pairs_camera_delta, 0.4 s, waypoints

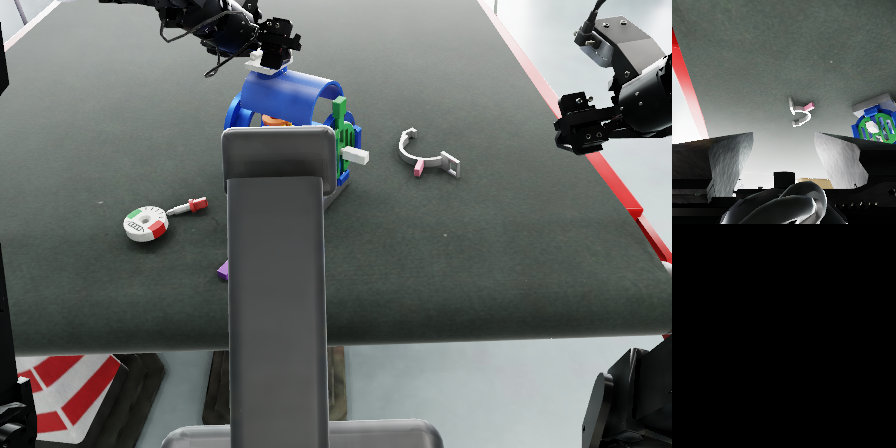R 277 -97 565, -17 17 97, -95 21 -21, 60. L -87 -235 704, 42 2 91, -86 -32 40, 44. Camera 507, -1 -75 -66

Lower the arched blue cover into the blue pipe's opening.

R: position x=+0 y=+0 z=+0 rotation rx=-0.1 ry=+0.0 rz=+0.1 grip=+1 | L: position x=-1 y=+3 z=+9 rotation rx=+1.5 ry=-1.9 rz=-1.2 grip=-44
